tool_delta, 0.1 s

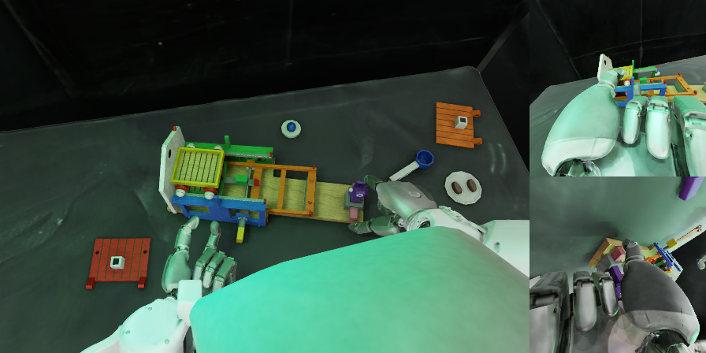R 197 775 278, -40 91 12, -27 1 -96, 69, tips -56 -55 201, -54 -138 202, -25 -78 97, -5 -81 92, 14 -86 82. L -98 637 204, 15 -19 97, 59 81 6, 34, tips -48 73 196, -47 115 196, -27 76 99, -5 78 94, 13 84 84. Camera 799, 0 91 42, 100 0 0

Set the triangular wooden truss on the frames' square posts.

R500500500500500500502t500499500i500501500m500500500 L505473498504513521502t500500500i500500500l500500500
